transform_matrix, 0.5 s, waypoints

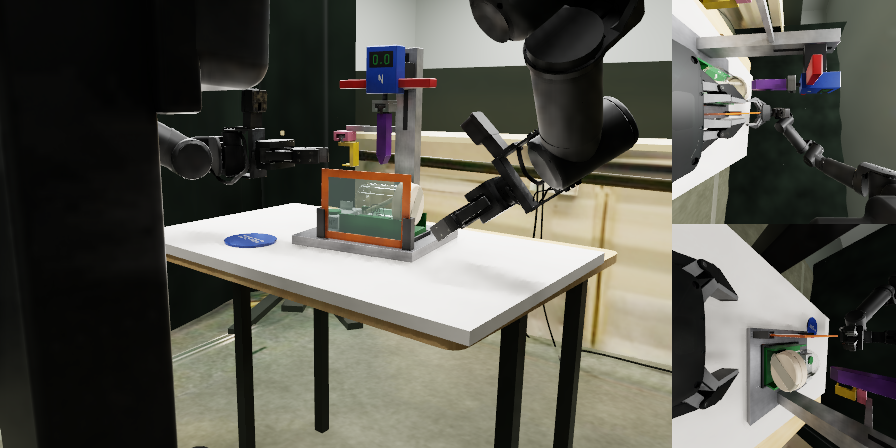R 278 -217 60, -14 78 -61, 98 18 0, 99. L 241 37 173, 18 -98 2, -98 -18 0, 25. Camera -553 -718 276, 73 65 -21, 67 -75 0
right matrix: -0.106 0.984 -0.142 0.278 0.600 0.177 0.780 -0.217 0.793 -0.003 -0.610 0.060; gripper: 0.099
left matrix: 0.000 -0.984 0.176 0.241 0.016 -0.176 -0.984 0.037 1.000 0.003 0.016 0.173; gripper: 0.025

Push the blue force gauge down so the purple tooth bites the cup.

right gripper: 0.098
left matrix: 0.052 -0.976 0.211 0.267 -0.216 -0.217 -0.952 0.067 0.975 0.003 -0.222 0.270; gripper: 0.000
